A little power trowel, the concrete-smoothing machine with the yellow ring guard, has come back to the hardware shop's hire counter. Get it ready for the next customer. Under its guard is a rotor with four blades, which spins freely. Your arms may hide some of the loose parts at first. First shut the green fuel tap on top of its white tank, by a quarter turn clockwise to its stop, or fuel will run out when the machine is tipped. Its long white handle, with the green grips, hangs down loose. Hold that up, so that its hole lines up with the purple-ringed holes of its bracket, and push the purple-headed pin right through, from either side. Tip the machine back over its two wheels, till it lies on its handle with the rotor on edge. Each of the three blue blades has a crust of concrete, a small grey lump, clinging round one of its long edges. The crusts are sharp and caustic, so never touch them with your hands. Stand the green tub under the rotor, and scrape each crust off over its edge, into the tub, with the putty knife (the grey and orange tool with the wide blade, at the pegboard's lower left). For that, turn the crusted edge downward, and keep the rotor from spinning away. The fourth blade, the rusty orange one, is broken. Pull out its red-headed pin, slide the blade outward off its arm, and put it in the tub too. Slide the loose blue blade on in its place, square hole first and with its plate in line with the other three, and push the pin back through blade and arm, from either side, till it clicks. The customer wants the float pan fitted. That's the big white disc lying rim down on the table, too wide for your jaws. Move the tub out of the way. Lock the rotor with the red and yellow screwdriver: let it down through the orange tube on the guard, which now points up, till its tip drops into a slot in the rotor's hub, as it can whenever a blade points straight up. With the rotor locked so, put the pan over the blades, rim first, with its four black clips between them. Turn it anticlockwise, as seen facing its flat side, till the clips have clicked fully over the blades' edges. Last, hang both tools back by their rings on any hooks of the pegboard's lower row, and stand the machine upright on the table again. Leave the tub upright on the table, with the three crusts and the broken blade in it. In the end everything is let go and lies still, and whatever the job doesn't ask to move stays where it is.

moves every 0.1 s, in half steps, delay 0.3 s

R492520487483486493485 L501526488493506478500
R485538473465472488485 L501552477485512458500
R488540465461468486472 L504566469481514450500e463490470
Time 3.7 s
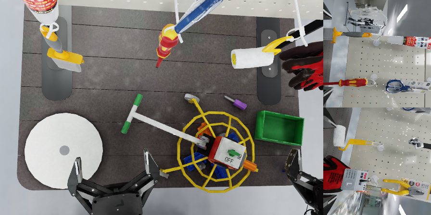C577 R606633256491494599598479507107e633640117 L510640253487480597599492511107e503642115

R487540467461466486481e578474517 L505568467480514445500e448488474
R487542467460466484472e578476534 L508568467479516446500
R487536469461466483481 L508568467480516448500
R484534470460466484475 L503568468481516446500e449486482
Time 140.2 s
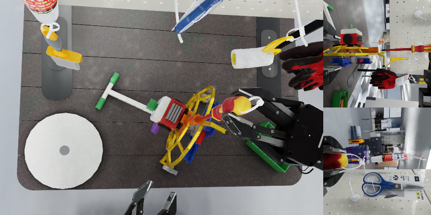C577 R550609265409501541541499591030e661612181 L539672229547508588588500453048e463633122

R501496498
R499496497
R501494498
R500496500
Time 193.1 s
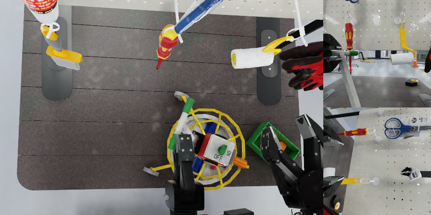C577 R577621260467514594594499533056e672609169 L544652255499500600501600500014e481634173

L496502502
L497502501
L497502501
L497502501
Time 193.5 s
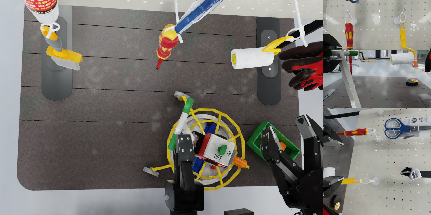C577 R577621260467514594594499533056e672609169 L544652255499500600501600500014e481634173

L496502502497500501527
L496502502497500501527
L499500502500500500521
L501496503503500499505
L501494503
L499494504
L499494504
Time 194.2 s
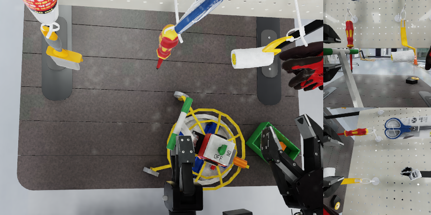C577 R577621260467514594594499533056e672609169 L543653254499501600501600499039e480634173

L499494504
L499494504
L484494481501514498500
L471494458501528498500
L452502443499532502500
L454502439499536502500e376448434
L462508457483526486500e400454434
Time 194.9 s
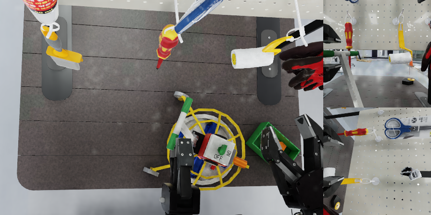C577 R577621260467514594594499533056e672609169 L540652251509500600501600499039e471631169

L470518472463514470500
L484502484460508460500
L482506488457506461500
L485504490457506461500
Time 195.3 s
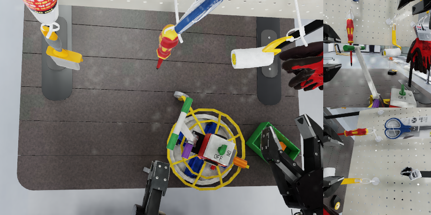C577 R577621260467514594594499533056e672609169 L534655241530512595512598484039e450621159

L484504491456506462500
L484506491456506462500
L483506493458506462500
L481510492456506462500
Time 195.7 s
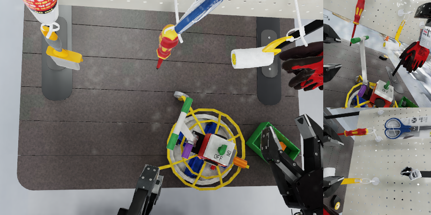C577 R577621260467514594594499533056e672609169 L532658238539531586534582455039e441613153

L481512492454506464500
L480512494457504463500
L480514494456504462500
L480514494459506467500
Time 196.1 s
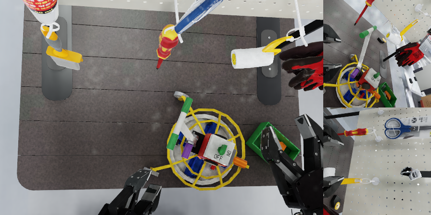C577 R577621260467514594594499533056e672609169 L530661234556545570551547428039e435604150

L483512496464504471500
L488508499480502484500
L493502503
hold
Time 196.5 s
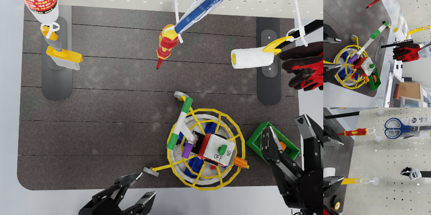C577 R577621260467514594594499533056e672609169 L528663231572547551555507417039e433600149

hold
hold
hold
hold
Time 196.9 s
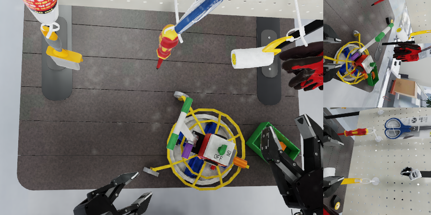C577 R577621260467514594594499533056e672609169 L527664231574547548555500416039e433599149

hold
hold
hold
hold
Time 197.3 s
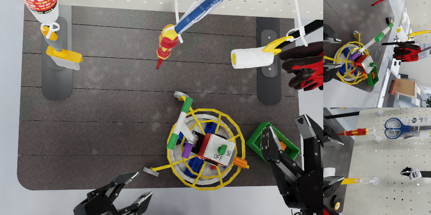C577 R577621260467514594594499533056e672609169 L527664232574547548555500416039e433599149

hold
hold
hold
hold
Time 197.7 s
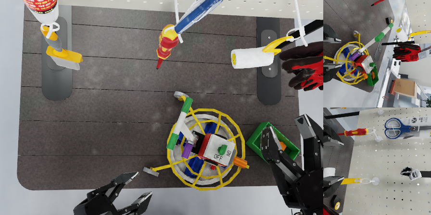C577 R577621260467514594594499533056e672609169 L527664232574547548555500416039e433599149

done
